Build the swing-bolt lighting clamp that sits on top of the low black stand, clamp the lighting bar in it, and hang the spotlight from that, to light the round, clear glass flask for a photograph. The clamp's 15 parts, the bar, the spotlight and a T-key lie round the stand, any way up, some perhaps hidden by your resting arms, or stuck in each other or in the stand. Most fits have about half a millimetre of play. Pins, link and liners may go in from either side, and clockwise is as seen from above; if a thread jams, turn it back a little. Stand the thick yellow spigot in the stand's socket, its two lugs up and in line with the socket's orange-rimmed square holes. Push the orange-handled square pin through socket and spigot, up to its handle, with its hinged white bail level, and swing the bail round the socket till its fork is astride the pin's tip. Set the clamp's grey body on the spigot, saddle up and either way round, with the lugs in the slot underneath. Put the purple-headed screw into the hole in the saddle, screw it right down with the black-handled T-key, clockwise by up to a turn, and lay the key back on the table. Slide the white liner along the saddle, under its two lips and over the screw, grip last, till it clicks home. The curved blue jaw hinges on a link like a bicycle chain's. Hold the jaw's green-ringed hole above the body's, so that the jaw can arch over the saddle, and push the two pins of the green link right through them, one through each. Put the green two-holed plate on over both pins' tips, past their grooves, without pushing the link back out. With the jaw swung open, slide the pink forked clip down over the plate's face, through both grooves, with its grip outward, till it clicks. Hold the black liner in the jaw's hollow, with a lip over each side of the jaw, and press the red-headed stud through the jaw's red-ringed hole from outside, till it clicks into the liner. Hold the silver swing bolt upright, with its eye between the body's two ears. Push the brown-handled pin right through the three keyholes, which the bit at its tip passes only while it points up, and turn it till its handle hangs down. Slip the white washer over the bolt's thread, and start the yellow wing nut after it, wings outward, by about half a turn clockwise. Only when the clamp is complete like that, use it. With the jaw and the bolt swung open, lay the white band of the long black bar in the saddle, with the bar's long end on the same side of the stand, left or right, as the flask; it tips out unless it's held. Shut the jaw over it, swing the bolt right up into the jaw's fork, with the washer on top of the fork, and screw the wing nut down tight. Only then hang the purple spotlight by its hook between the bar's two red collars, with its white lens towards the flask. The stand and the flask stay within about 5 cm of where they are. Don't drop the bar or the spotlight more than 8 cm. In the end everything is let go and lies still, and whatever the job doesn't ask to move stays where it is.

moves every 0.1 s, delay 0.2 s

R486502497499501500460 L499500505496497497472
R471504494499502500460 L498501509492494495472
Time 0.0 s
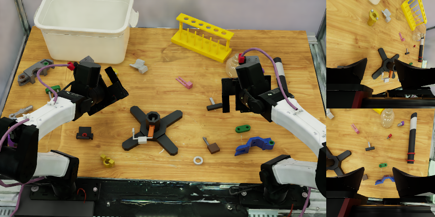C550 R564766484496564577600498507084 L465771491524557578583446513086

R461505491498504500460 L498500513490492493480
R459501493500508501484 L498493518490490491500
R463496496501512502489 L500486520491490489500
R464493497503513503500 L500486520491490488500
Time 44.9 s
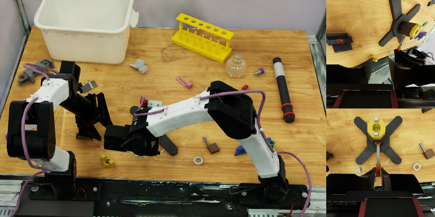C550 R494789459510570571599500486014 L461779463554583517582444511051

hold
hold
hold
hold
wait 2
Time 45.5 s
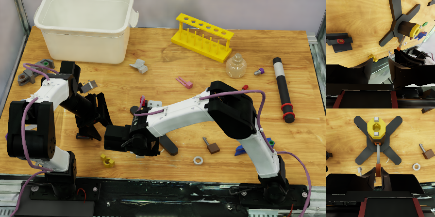C550 R494789459510570571599499487014 L461779463554583517582444511051

R499500500
R498500499
R499500502500501501490
R500500504
R500499506
R501499506
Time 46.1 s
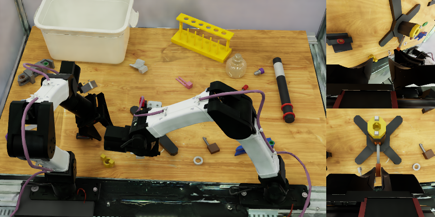C550 R494789459510570571599499487014 L461779463554583517582444511051

R501500506
R501501508
R502502509
R503502509
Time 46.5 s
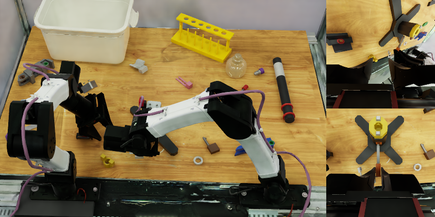C550 R493789459509570571599500488014 L461779463554583517582444511051

R504502508
R504502506
R504501506
R504501506
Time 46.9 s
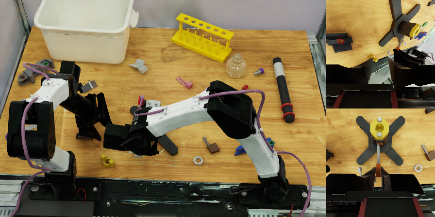C550 R492789460509570571599500488014 L461779463554583517582444511051

R504501506
R504501506
R504500506
R504499506
R502498505
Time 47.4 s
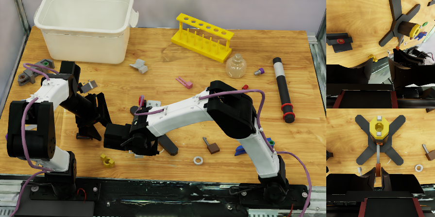C550 R493790460509571570599500488014 L461779463554583517582444511051

R502498504
R501497502
R501497499
R500497497
R500496495
R500496493
R499496493
R500496494
R500496495
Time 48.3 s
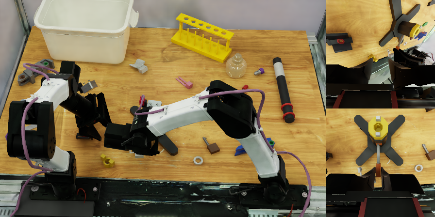C550 R493790460509571570599500487014 L461779463554583517582444511051

R499496496
R499496496
R499496495
R498496496
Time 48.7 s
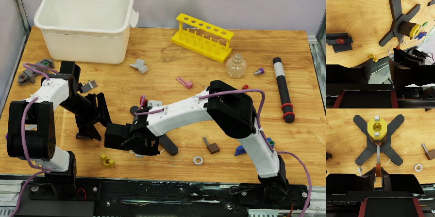C550 R494790460510571570599500486014 L461779463554583517582444511051

R497496497
R497496500
R498497501
R499498502
